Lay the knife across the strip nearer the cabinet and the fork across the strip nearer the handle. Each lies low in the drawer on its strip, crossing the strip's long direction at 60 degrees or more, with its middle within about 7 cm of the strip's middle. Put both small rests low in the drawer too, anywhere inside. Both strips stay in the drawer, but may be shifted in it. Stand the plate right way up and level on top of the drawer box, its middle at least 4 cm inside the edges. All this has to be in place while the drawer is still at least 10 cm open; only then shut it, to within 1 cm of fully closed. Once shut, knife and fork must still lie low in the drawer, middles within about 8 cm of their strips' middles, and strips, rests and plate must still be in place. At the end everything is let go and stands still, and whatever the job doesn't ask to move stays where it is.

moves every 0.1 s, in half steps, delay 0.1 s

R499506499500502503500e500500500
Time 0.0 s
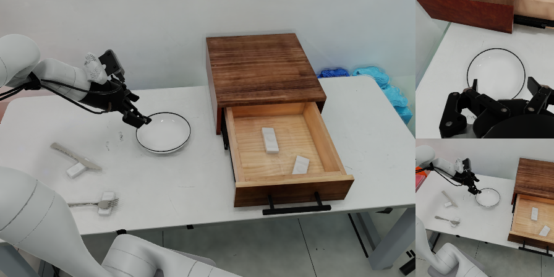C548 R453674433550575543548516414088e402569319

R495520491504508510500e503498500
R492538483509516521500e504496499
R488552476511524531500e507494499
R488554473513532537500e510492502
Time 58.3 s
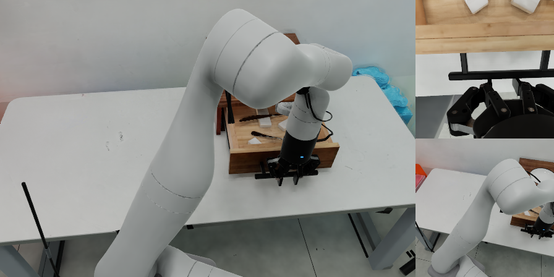C548 R553699393500600500599500510041e511562338

R496502554
R496502548
R494500561
R492500582
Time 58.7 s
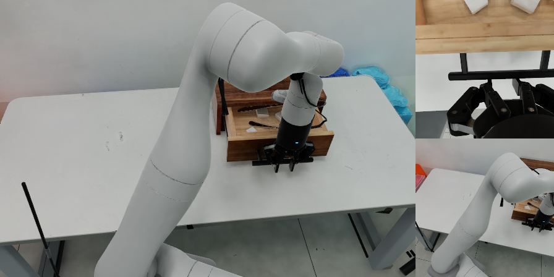C548 R552699404500600500599500510041e510565348

R496500556
R494502552
R493502562
R491502575
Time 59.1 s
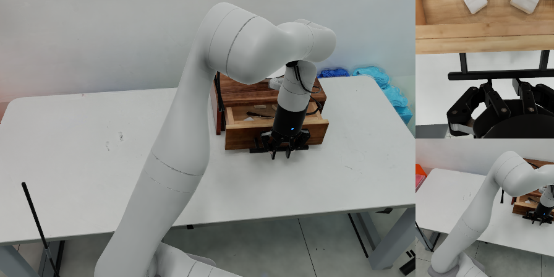C548 R551699416500600500599500510041e509569357

R494502555
R495502541
R495502538
R495502541
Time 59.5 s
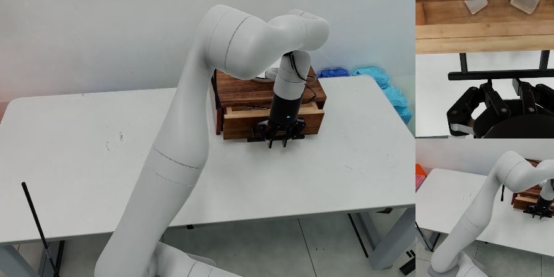C548 R550699426500600500599500510041e508573365

R495502535
R496500528
R497500523
R497500520
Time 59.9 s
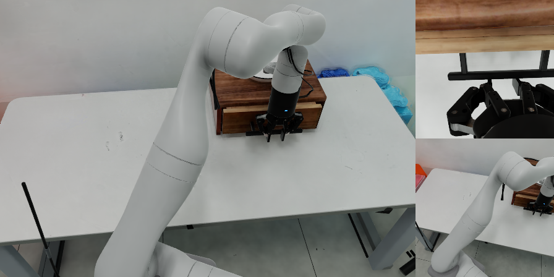C548 R549699432500600500599500510041e508576369

R497500517
R497500517
R497500517
R497500517
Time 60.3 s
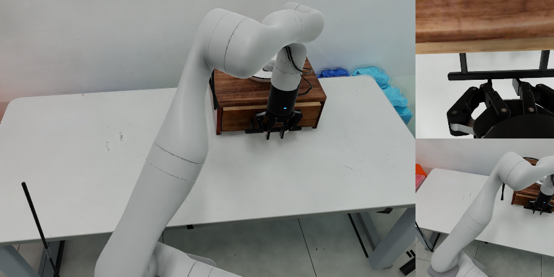C548 R549699434500600500599500510041e508577371

R497500514
R498500510
R498500507
R497500506
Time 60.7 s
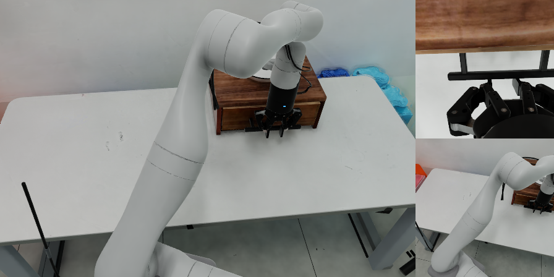C548 R549699435500600500599500510041e508578372

R498500504
R498500504
R498500504
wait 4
R503466475
R506434448
R510410430
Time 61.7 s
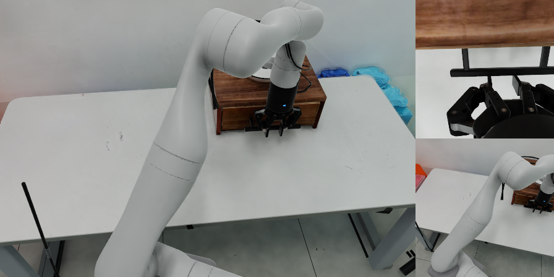C548 R548696433500600500599500511041e507576369

R512406425
R507442455
R505480485
R502502493
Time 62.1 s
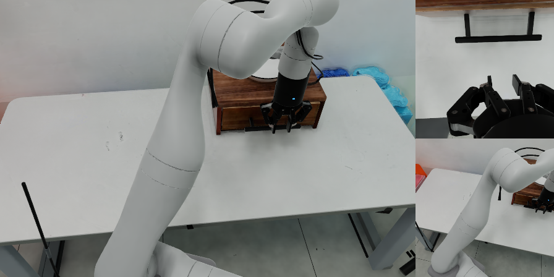C548 R550681423500600501599500511041e506568358

R502502493
R502502493
R502502493
R502502493
R502500496
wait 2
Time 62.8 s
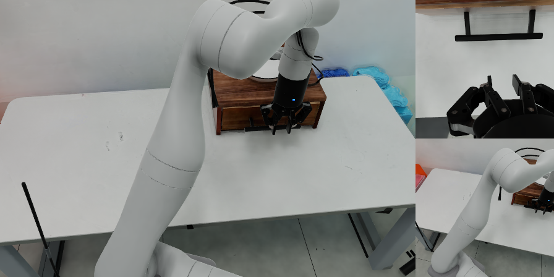C548 R550682423500600500599500511041e506568358

hold
hold
hold
hold
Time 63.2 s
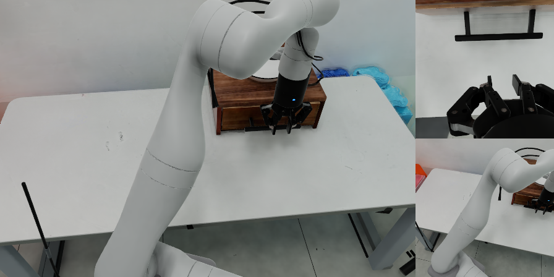C548 R550682423500600500599500511041e506568358

hold
hold
hold
hold
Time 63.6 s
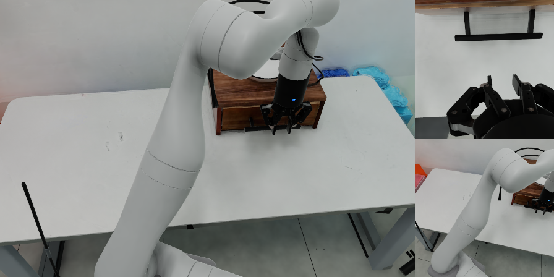C548 R550682423500600500599500511041e506568358

hold
hold
hold
hold
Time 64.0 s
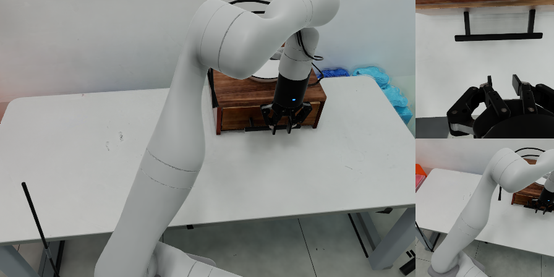C548 R550682423500600500599500511041e506568358

done
